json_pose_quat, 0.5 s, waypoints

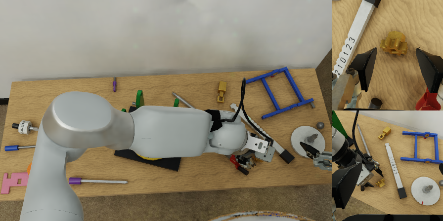R 362 -326 506, 71 29 -65, 39 -92 1, 98. L 389 -249 254, 2 -48 -87, -88 41 -25, 54. Camera 129 45 1214, 41 -3 -91, -6 -100 0
{"right": {"position": [0.362, -0.326, 0.506], "rotation": [0.078, -0.889, -0.182, -0.413], "gripper": 0.098}, "left": {"position": [0.389, -0.249, 0.254], "rotation": [0.119, 0.497, -0.831, 0.220], "gripper": 0.054}}

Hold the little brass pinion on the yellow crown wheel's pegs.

{"right": {"position": [0.363, -0.326, 0.506]}, "left": {"position": [0.389, -0.257, 0.243], "rotation": [0.119, 0.495, -0.832, 0.220], "gripper": 0.050}}
